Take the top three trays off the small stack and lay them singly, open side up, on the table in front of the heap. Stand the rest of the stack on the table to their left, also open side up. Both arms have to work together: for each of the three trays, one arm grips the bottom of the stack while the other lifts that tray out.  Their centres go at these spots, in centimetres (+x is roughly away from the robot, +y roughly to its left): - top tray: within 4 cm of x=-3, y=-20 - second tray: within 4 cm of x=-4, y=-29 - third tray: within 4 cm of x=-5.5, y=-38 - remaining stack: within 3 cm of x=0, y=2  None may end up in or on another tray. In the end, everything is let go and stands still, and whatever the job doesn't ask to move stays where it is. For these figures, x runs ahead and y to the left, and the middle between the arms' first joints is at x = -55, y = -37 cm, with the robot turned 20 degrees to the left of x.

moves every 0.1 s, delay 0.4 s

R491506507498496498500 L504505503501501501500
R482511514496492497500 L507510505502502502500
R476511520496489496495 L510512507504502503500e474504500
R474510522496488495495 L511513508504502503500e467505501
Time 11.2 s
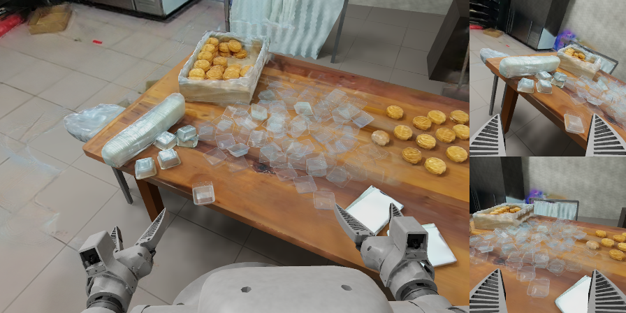C547 R572662358498534594600502501119e556623196 L442667354498539592593468516119e462621192

R476509521496489495500 L512514507503503503500
R475509520496489495500 L511513508504503503500
R473510521496488495500 L510513508504502503500e482511507
R473509520496488496500 L511512508503502503500e481510507
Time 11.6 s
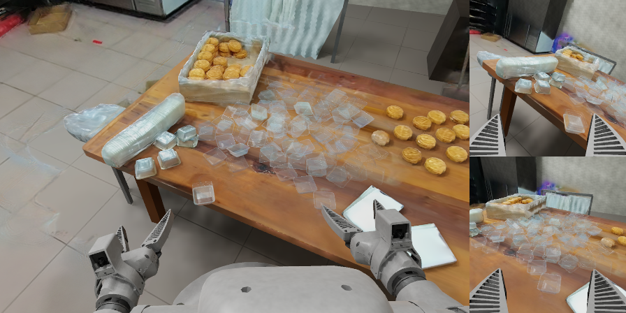C547 R565667363489540591599498513115e562634202 L444672356498536593595470513119e458623193

R473508519496488496493 L511511508504503503494
R470509519495488495493 L510512509504503503494
R472509518496489495500 L510512508504502503500
R473507519496489496500 L510511508504502503500
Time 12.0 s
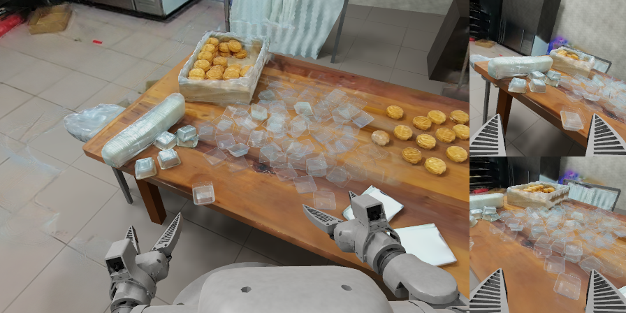C547 R554673370478548585596494529114e573649218 L449677359499531595596474509119e451627195

R470509518495488496500 L511512509504502503500e493514511
R473506518496489495500 L511511509504502503500e493514512
R474505518496489495493 L510512509504503504500
R472506518496488495493 L509512509504503503500
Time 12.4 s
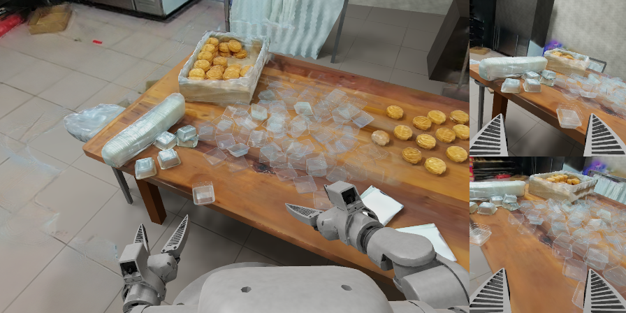C547 R542678376467555577589491544107e582658238 L452683362501527596597478505113e448631198

R475506517496490495500 L510511509503502503500
R478505518496491494500e542476571 L511511510504502503494
R478506520495490492500e533472574 L510512510504502503494
R478504523496489493500e520473570 L510511509504502503500
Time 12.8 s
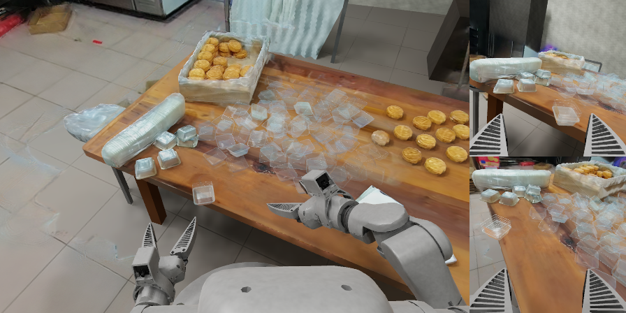C547 R529682381458562566579490560101e589661261 L456688365503522597598482501113e446637203

R484497530499491493493 L510510510504502503500
R473499521497489495492 L510511511504503503500
R473499519497490496500 L509511510504503503500
R474497521497490496500 L510511511504502503500
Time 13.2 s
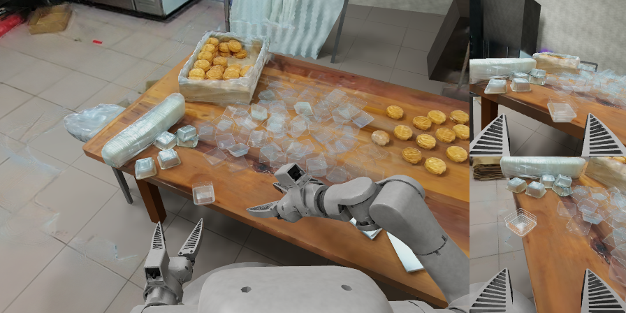C547 R516687384452571552568492573100e599654285 L460694369505518598599486498107e446642208

R469498519497489496500e493467551 L511511511504502503500
R471494521498490497500e493465547 L509509511504502503500
R472492523498491497493 L508509512504502503494
R471494520498491496493 L508509512504502503494
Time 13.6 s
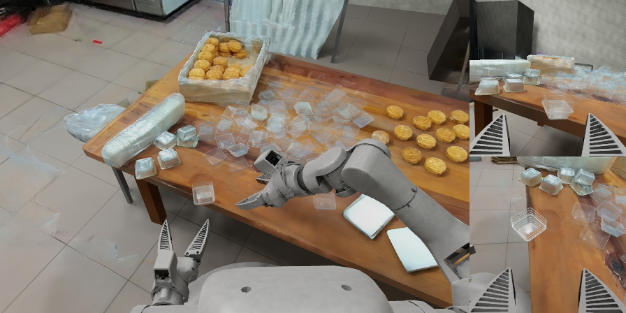C547 R505691389450577539555493583092e598646306 L464699372508513599599491494107e445647214

R472494516498491497500 L507508511503502502500
R478493513499493499500e488473525 L505505509502501502500
R483493511500495499500e490476520 L504503507502501502500
R486493511500496499500 L503502507
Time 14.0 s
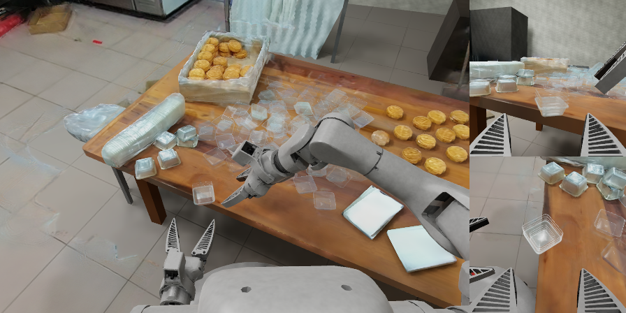C547 R493693393450583526541496591087e593634322 L468704377510509599599495491102e445652221

R486496507499496499500 L503502506502501501500
R489498506499497499500 L503501505
R490497504499497499500 L502501504
R492498504 L502500504501501501500
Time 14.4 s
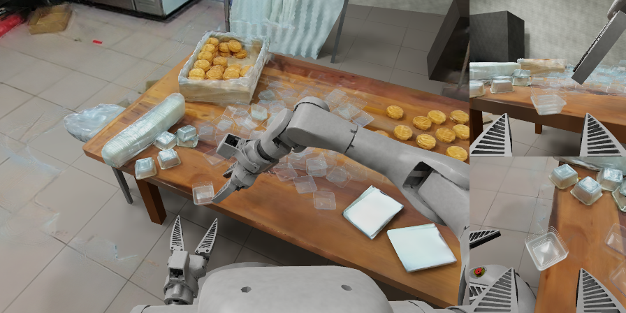C547 R485693396451585519532498595085e587625332 L469707380511507599599498489101e445655227

R493498504500498500500e496488507 L502500503
R494500502500497499500e497487507 L501500503
R494496507 L502500502502501501500
R494497504500498500500 L502500502
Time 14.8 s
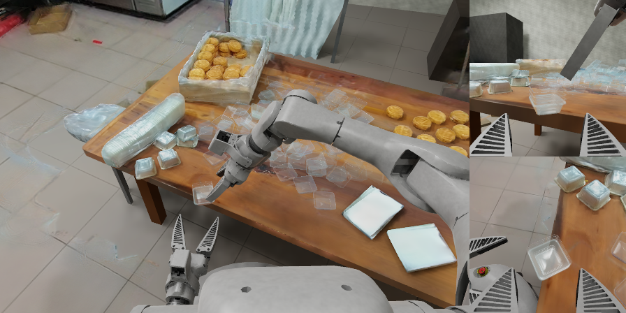C547 R481693397451586514528500596085e582621336 L470708381512506599599499488101e445657229

R497499502 L501500502
R499498502
hold
hold
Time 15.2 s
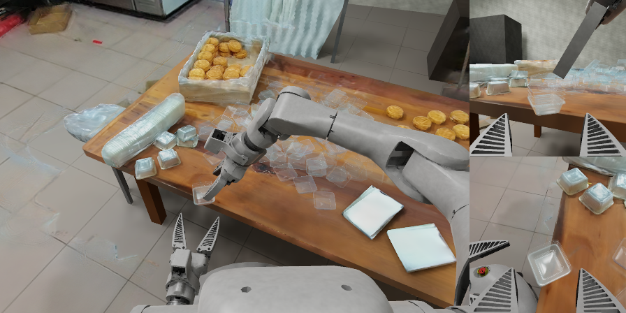C547 R479693398452587513525500597085e580618338 L470708382513504599599500487101e444657231

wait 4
R497501501 L502499510500500500495
R494501502 L504499520500500500495
R492501503500500500494 L505501525499500500492
R492502503500500500494 L504501524499500500495
R493502503 L503500520
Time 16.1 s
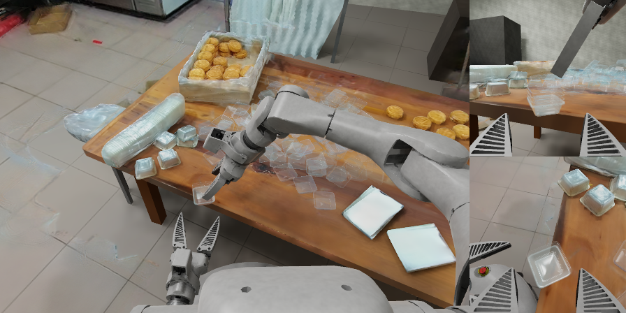C547 R478693398452587512524500597085e579617338 L471708383513504599599501487100e444658233

R496501502 L503501512
R497500501 L502502510500499500495
R497501501 L502502510500499500495
R497501502 L502500509
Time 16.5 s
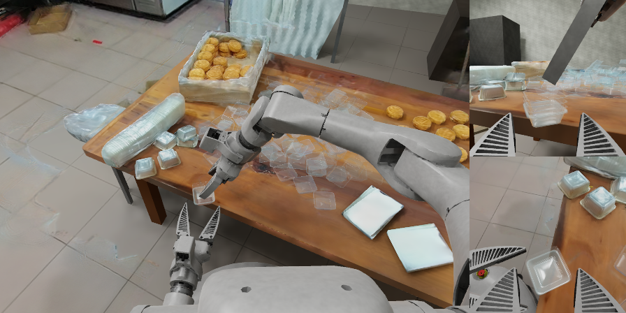C547 R475694399452587512524500597079e577617339 L472708392513504599599501487091e445660238

R497501502e499494503 L502500507
R498500501e500494503 L502501506
R498497504 L501502506
R497499502 L501502506
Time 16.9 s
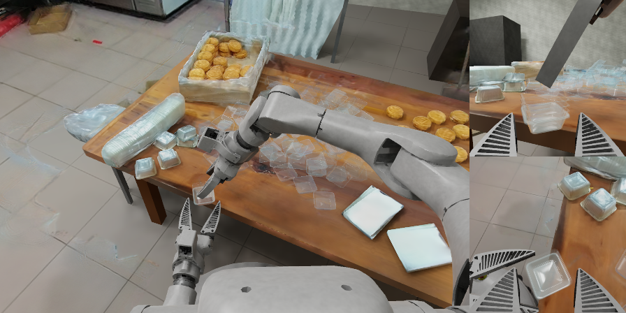C547 R474694400452587512524500597079e575617339 L473708396513504599599501487086e445661242

R497500500 L501502506
L501502504
L501503502
L501503501
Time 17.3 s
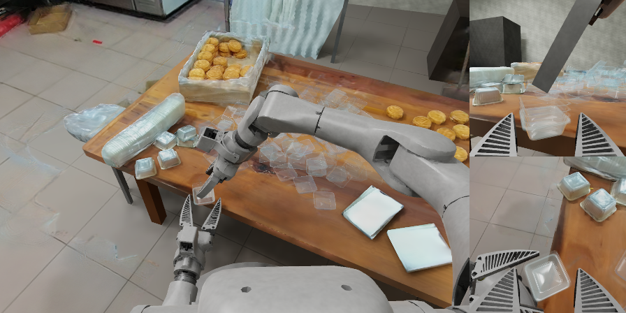C547 R474694400452587512524500597079e575616340 L473707398513503599599501487086e446662244

L501502500
hold
hold
hold
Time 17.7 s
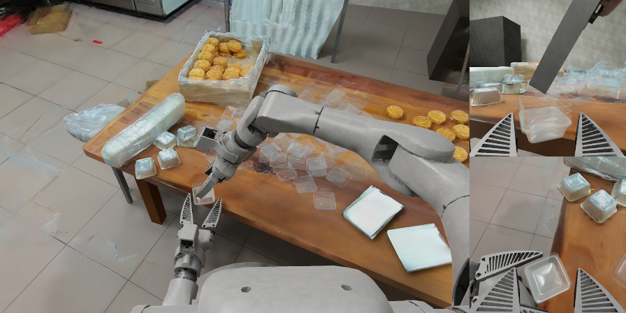C547 R473694400452587512524500597079e574616340 L473707400513503599599501487086e446662245

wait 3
L500500500500500500482
L500500500500500500482
L500500500500500500493
L500500500500500500494
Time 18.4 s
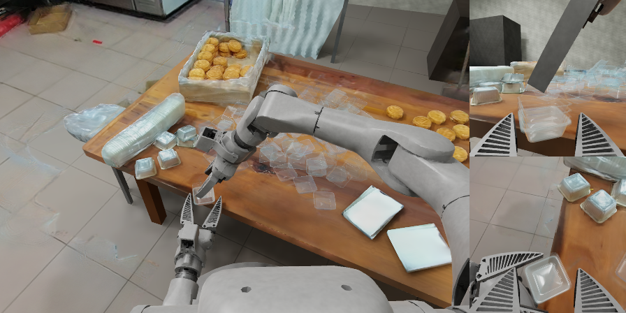C547 R473694400452587512524500597079e574616340 L473708400512504599599501487086e446662245

L500500500500500500494
L500500500500500500495
R498502501 L499500500500508500505
R495504502 L499500499500516500500
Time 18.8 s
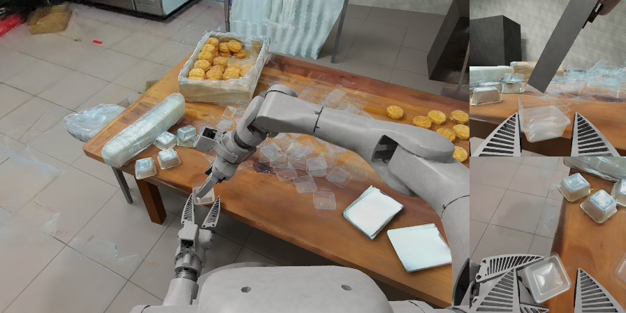C547 R473694400452587512524500597079e574616340 L473708400512504599599501487073e445662246

R494508501 L494501500500518501500
R495510500 L495501501500515501500
R497510500 L495501501500512501500
R498508500 L496500501500509501500
R499508499 L496501501500507501500
R499508499 L496501501500507500500
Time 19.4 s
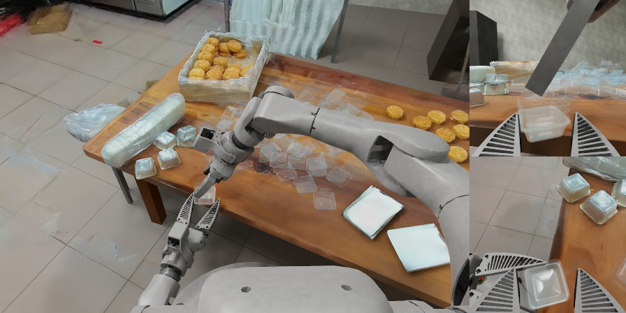C547 R471696401452587512524500597079e572616340 L474708399533503594595500467073e436661248

R499508499 L496500501500507500500
R499507499 L496500502500507501500
R500506499 L496501502500505501500
R500504499 L496500501
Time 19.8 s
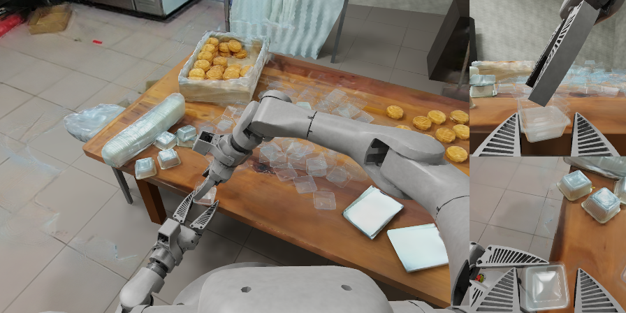C547 R470698401452587512525500597079e571618339 L474708399545504589589500455073e429660253

R500502500 L496500501
L496500501
L497500501
L497500501
